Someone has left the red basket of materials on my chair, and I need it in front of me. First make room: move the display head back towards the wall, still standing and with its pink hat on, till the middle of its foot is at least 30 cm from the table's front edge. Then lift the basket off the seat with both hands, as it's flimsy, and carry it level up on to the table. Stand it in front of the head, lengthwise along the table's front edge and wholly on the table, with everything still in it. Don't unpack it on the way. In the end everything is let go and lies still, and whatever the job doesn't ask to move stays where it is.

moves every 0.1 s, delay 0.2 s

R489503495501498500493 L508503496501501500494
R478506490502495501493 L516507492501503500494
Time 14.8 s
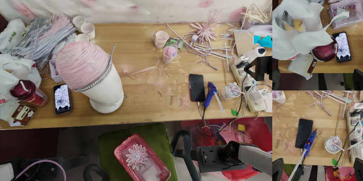C570 R604607314493589545599501512090 L386610297499590544600498507090

R467509484503493501485 L524510488503504500485
R462508481505492501488 L527507486505504500488
R462507482506493502493 L527505486506503500493
R462508484505494502488 L527505488506502500487
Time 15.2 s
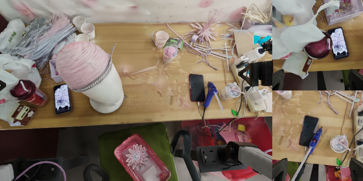C570 R595610310489588546598502520073 L393614294503590543600497500073

R463508486505495502488 L526507489506501500488
R463509487505495502493 L525508489506501500493
R464509486505496502488 L524508489506500500488
R465508486506497502488 L524507490506500500488
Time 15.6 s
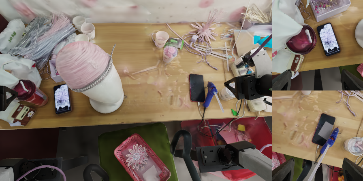C570 R581614302481586547594503533061 L404618289506589546600497493061

R465508487506497502493 L524507491506500499494
R465508488506498503487 L523508491506499499488
R465508489506498503488 L523508491506499499488
R464508489507498503494 L523508491507499499493
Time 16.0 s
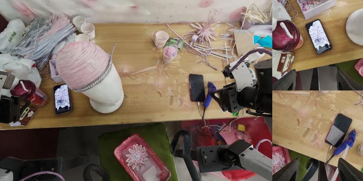C570 R570617296476585547591502542047 L412621285509588548599498486048

R464508490507498503487 L521508492507498499487
R464508490507499504487 L520509493507497499487
R464509492507499504493 L520509494507497498493
R462511493507499504487 L520510496508497498487
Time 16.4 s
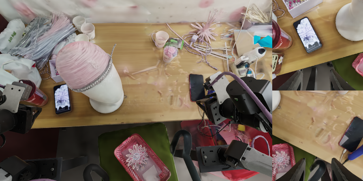C570 R556622288469583548586502552026 L423626279512586550598499479026

R461513494507499504487 L519510497508497498487
R460512494508498505492 L519510498509497497492
R460512494508498506486 L518511499509496497486
R459512495508498506487 L518512500509496496487
